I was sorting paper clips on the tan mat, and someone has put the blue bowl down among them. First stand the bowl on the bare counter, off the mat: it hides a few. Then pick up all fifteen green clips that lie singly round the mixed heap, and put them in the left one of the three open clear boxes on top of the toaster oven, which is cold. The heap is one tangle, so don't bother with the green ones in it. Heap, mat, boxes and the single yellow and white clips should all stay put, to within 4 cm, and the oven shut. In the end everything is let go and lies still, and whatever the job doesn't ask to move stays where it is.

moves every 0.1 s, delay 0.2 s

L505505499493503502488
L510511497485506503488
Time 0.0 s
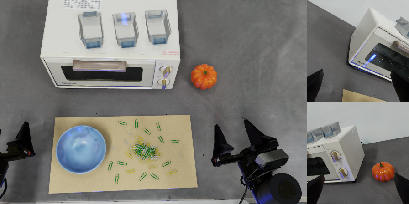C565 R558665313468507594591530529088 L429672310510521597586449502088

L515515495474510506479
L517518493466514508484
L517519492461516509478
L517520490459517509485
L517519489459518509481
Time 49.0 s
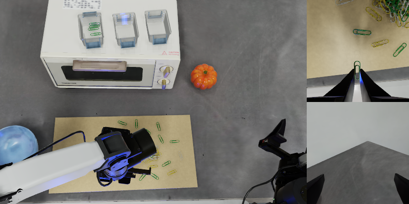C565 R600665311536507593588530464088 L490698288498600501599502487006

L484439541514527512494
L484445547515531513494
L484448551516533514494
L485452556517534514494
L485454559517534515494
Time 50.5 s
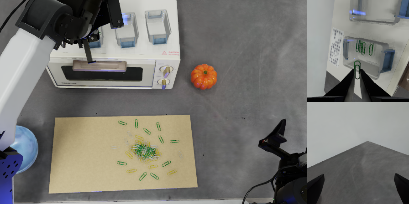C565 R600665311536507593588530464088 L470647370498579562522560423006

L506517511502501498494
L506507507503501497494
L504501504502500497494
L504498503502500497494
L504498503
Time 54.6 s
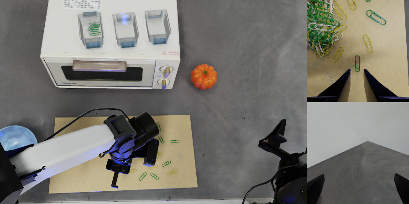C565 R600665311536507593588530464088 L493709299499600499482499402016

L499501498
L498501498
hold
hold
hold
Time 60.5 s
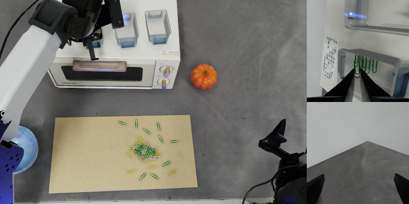C565 R600665311536507593588530464088 L471655374501579561522560423006

L500501502
hold
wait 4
L500500501500500500514
L500498500500500500506
L500486498
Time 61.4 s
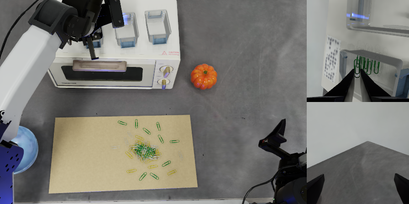C565 R600665311536507593588530464088 L471655375501578562522560423008

L501475494
L504469474
L508471456
L513487440
L514500433
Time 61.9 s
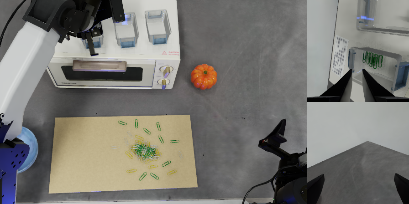C565 R600665311536507593588530464088 L474646368501579562520560423012

L517520438500499499505
L519532446500499499505
L519543454493504501500
L519548458487509502500
L517555465480514504500
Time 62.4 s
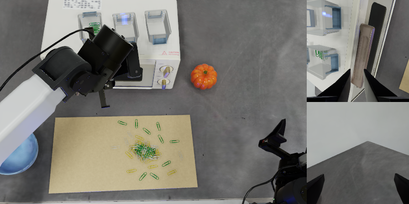C565 R600665311536507593588530464088 L482657339500582557515557419016

L517560468476517505500
L516566476473520507500
L514570482472521508500
L510568492475520507500
L507565499477518506500
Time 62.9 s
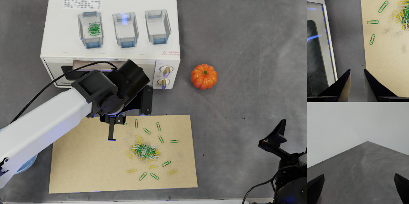C565 R600665311536507593588530464088 L490687327503597522489522403016

L506549505484513504500
L504536507489509502500
L503516504495505500500
L501504500497503499500
L501498497
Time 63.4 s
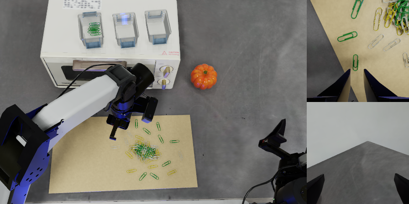C565 R600665311536507593588530464088 L491711329498600499472498404016

L501498497
L501498497
L501498497
L501498498
L500498499
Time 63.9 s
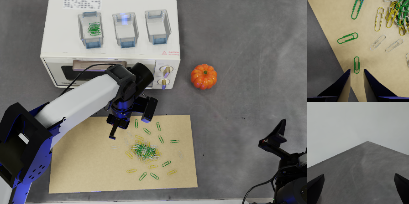C565 R600665311536507593588530464088 L492711329499600498471498404016

hold
hold
hold
hold
L499506501
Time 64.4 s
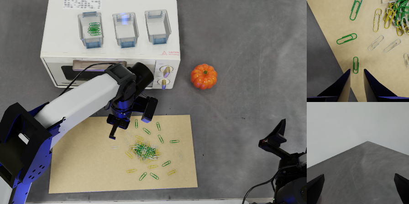C565 R600665311536507593588530464088 L492710329499600497470497405016

L498511503500501500500
L498514503
L499515501
L500514500
L500512500
L500508500500500501483
L500507500500500501483
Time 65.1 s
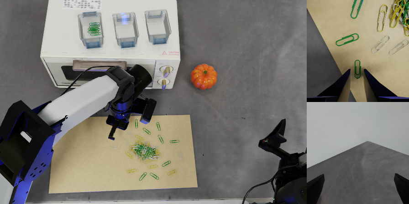C565 R600665311536507593588530464088 L491714330499600497470497405016

L498507497499500501494
L498507496499500501494
L498507496498500501494
L498492496
L498476497
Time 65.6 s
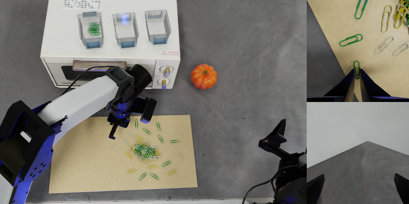C565 R600665311536507593588530464088 L492714331500600499470499405006

L498478497
L501486500
L501494500
L502495501
L502495502
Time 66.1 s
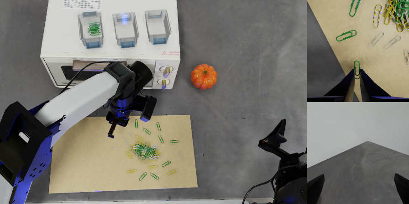C565 R600665311536507593588530464088 L491710329498600496470495405006

L502495502
L501495501
L501497501
L501498501
hold
hold
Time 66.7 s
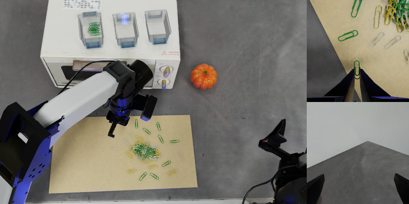C565 R600665311536507593588530464088 L491709330499600497470497405006

hold
L499486495504498499494
L499472490507495498494
L497450490515489496494
L493440493520484495494
L489433504525480493494
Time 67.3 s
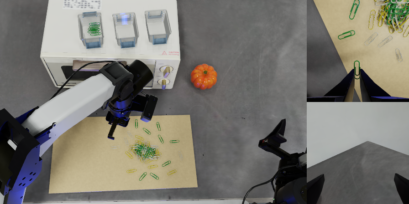C565 R600665311536507593588530464088 L491698326502600505475506403006

L487434513527478492494
L484436523527477492494
L482438529527477492494
L481440540524479493494
L480442547522482493494
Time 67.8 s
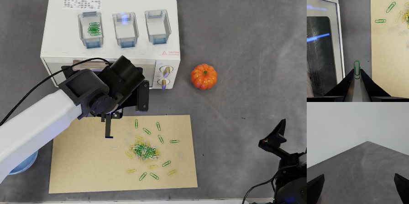C565 R600665311536507593588530464088 L486667331505589545506545411006

L479451553514489496494
L480460557506495499494
L480476562
L481490562
L486510554
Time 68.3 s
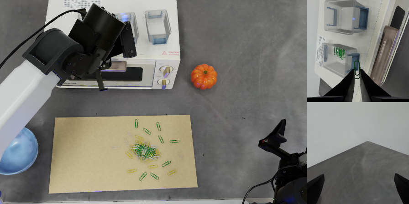C565 R600665311536507593588530464088 L476643357502577563524561425006

L490523544
L497526528
L499524519
L501517510
L501507507503500499494
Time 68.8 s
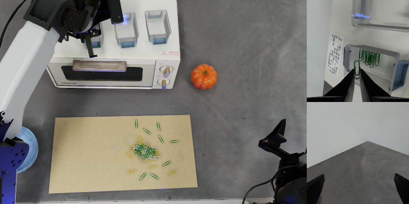C565 R600665311536507593588530464088 L471654373500580560522558421006

L500500505503499499494
L500499504
L499499504
L499498504
L499498504
